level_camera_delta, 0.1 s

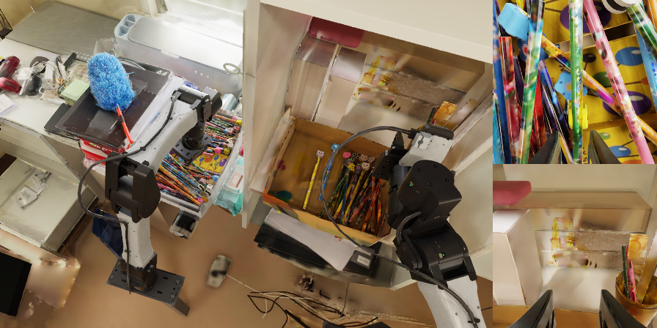R 325 502 360, 31 13 94, 95 1 -31, 31. L -152 800 495, -20 98 -2, 60 14 79, 21. Camera 962, 2 86 51, 100 -2 0

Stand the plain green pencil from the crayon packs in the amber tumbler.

R500500500500500500501 L499517497495498503501
